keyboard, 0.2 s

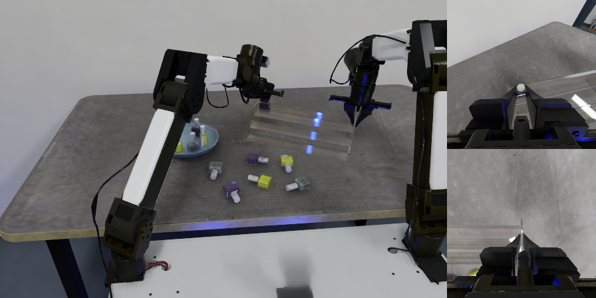R 390 501 932, 7 98 18, 93 0 -38, 4. L 130 460 1037, 42 62 66, 84 2 -55, 15. Camera 581, 0 53 85, 100 1 0

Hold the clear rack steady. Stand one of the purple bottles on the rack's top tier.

R> x4 L> x15
